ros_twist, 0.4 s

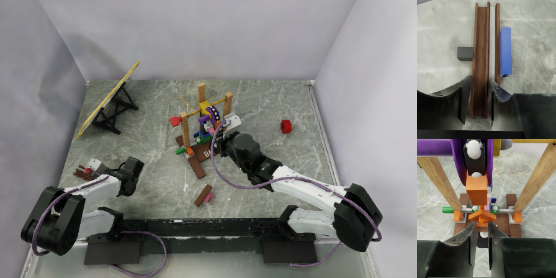R 287 -57 200, 84 49 -25, 50 -86 0, 14. L 179 384 27, 36 81 -46, 92 -40 2, 26. Camera -180 -11 963, 51 -2 -86, -1 -100 1

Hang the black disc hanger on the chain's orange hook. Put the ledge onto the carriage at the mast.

right_twist: {linear: {x: 0.000, y: 0.000, z: -0.001}, angular: {x: 0.00, y: 0.00, z: 0.00}}
right_gripper: {position: 0.000}
left_twist: {linear: {x: 0.000, y: -0.003, z: 0.000}, angular: {x: 0.00, y: 0.00, z: 0.00}}
left_gripper: {position: 0.000}
